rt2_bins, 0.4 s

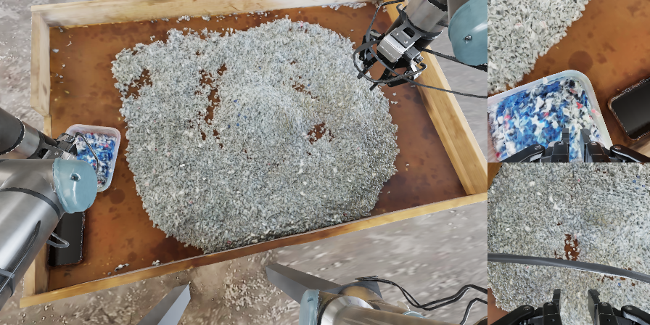R 548 -389 250, 0 0 -100, 87 48 0, 34. L 501 349 89, 0 0 -100, -83 56 0, 16. Camera 252 19 730, 28 -14 -95, -20 -98 9

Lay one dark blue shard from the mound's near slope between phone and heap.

0 128 128 128 128 128 128 155 148 41 130 128 129 169 208
